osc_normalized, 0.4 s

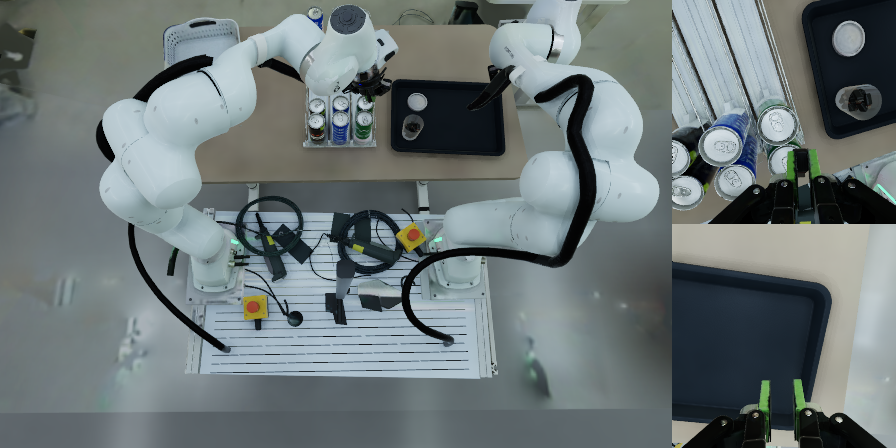R 438 -504 153, 0 0 -100, 8 -100 0, 19. L 367 -99 215, 13 -21 -97, -24 -95 18, 13. Camera -242 6 1151, 24 0 -97, -1 -100 0

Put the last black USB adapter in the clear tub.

[0.000, 0.000, 0.000, 0.000, 0.000, 0.000, 0.54, -0.037, -0.330, -0.144, -0.040, -0.014, -0.003, 0.99]
